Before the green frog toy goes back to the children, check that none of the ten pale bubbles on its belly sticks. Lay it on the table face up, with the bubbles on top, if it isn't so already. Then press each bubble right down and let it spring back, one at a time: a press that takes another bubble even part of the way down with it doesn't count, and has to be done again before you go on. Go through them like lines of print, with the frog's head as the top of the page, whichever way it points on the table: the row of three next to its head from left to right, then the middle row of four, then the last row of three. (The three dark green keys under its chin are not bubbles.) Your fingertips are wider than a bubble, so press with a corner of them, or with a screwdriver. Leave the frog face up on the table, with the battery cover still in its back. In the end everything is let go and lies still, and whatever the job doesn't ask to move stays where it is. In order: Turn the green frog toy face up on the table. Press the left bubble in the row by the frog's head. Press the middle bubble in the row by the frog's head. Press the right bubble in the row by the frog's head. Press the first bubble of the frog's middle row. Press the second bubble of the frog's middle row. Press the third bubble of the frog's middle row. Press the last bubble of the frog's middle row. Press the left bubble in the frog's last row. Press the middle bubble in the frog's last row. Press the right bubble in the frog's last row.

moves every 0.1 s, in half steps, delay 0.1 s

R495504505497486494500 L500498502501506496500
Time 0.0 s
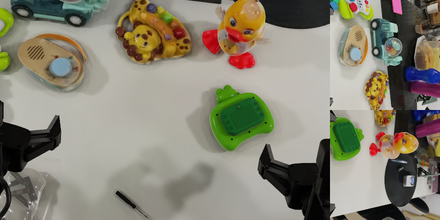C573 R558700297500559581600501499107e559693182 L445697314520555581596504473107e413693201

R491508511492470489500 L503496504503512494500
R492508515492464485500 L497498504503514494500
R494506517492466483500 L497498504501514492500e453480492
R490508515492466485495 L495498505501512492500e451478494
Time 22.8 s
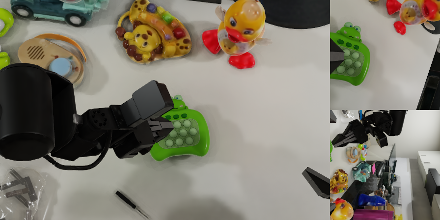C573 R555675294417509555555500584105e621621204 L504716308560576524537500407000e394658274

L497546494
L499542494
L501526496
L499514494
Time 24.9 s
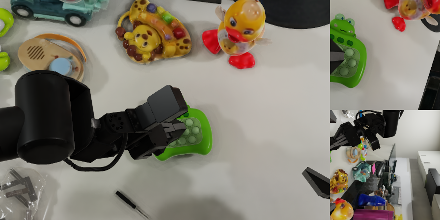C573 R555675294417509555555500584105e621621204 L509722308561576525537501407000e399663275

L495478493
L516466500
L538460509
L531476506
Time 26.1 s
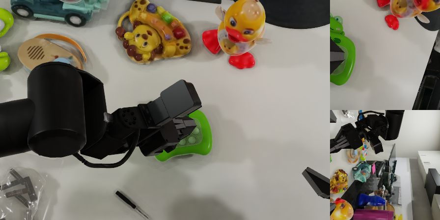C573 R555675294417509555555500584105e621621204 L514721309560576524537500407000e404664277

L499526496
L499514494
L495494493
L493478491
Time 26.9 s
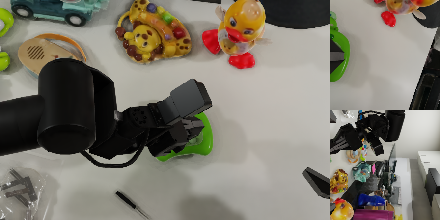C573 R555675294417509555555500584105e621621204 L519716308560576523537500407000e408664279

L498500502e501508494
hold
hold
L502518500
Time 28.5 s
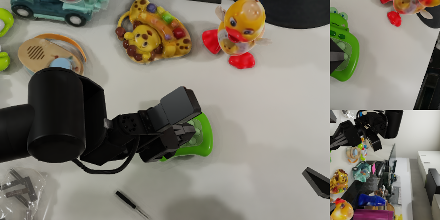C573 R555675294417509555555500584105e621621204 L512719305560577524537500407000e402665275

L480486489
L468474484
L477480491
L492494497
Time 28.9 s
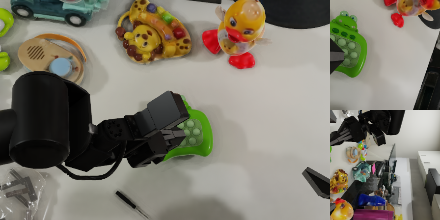C573 R555675294417509555555500584105e621621204 L508716303560577524537500407000e398665273

hold
hold
L498516498
L498534498
L497544496
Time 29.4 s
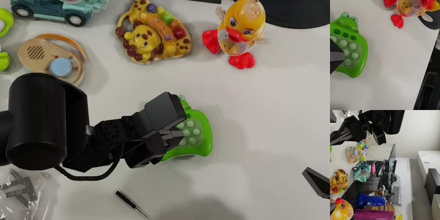C573 R555675294417509555555500584105e621621204 L508719303560576524537500407000e398665272

L497542496
L498524498
L497514496
L493496495
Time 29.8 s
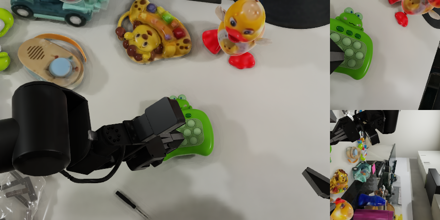C573 R555675294417509555555500584105e621621204 L508722303561576524537500407000e398667271

L493478495
L516466500
L540460511
L531476506
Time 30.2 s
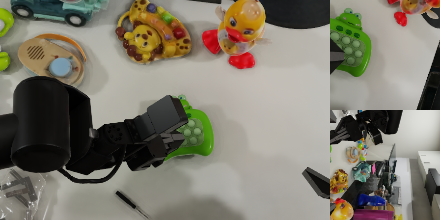C573 R555675294417509555555500584105e621621204 L511718302560577523537499407000e399666273

L509490507e510508501
Le503508496
hold
hold
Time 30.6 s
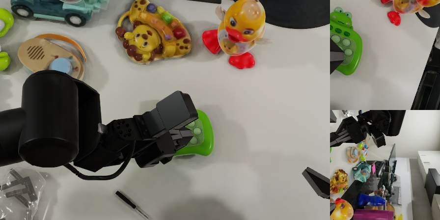C573 R555675294417509555555500584105e621621204 L512716303560577524537500407000e402667274

L504516501
L506532503
L502542498
L499540496
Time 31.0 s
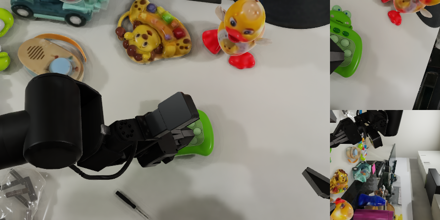C573 R555675294417509555555500584105e621621204 L513721304560576524537500407000e403668273

L499526496
L497514496
L493496493
L491478493
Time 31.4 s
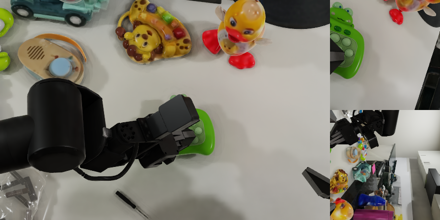C573 R555675294417509555555500584105e621621204 L513722304560576524537500407000e404669273

L516466500
L540460511
L533474506
L509490505e512508498
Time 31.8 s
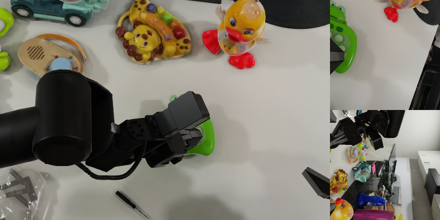C573 R555675294417509555555500584105e621621204 L518716304560576523537500407000e407669275

Le503508494
hold
hold
L504516499
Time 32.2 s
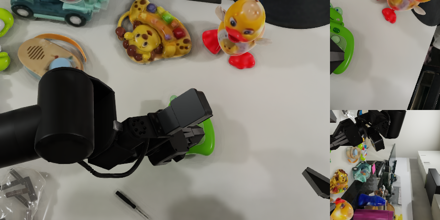C573 R555675294417509555555500584105e621621204 L518716304560577524537500407000e408670275

L506532501
L502542498
L498542498
L498526498
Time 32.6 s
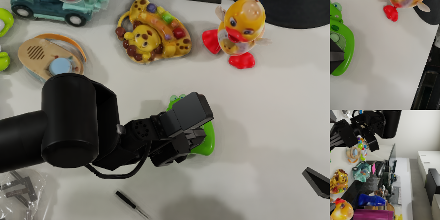C573 R555675294417509555555500584105e621621204 L519722305561576524537500407000e408671274

L496516497
L493496495
L491478493
L496458497
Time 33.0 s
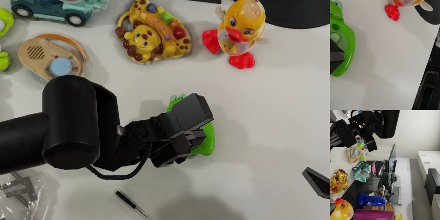C573 R555675294417509555555500584105e621621204 L518721303560577523537499407000e408671274

L501446506
L503464508
L503486506e506506497
Le503508494
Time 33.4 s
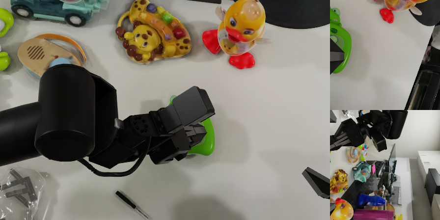C573 R555675294417509555555500584105e621621204 L518714305560577524537500407000e409670275

hold
L479478491500500500535
L457456482500500500535
L445446483502500500540
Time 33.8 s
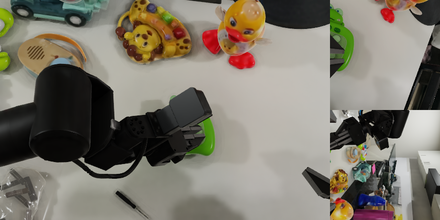C573 R555675294417509555555500584105e621621204 L514710302560577523537499407027e406669274

L445446483502500500540
L445446483502498500540
L445446483502498500540
L467468492502500500540
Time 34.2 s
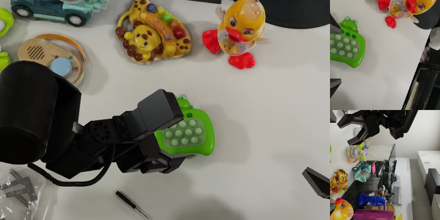C573 R555675294417509555555500584105e621621204 L503699297560577523537499407080e397665272

L488490502502500500527
L498500502500500500513
hold
hold
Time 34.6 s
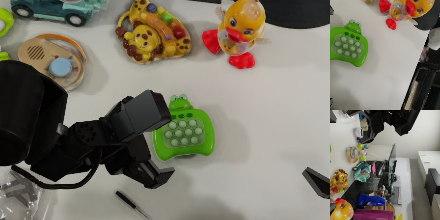C573 R555675294417509555555500584105e621621204 L502698297560576524537500407107e395663272

hold
hold
hold
hold
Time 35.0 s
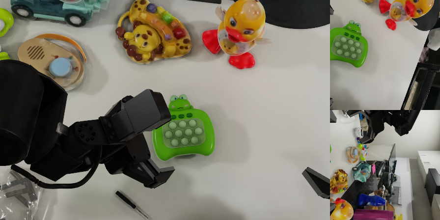C573 R555675294417509555555500584105e621621204 L502698298560576524537500407107e395663272

hold
hold
hold
hold
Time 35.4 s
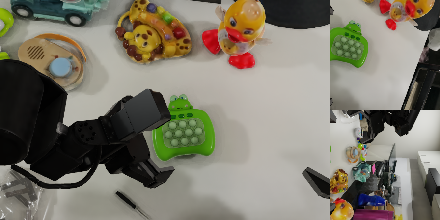C573 R555675294417509555555500584105e621621204 L502698298560576524537500407107e395663272

hold
hold
hold
hold
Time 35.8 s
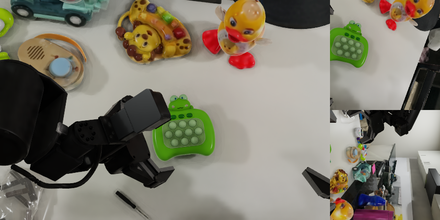C573 R555675294417509555555500584105e621621204 L502698298560576524537500407107e395663272

hold
hold
hold
hold
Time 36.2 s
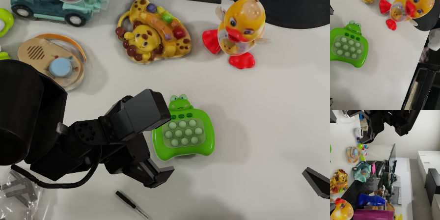C573 R555675294417509555555500584105e621621204 L502698298560576524537500407107e395663272

done
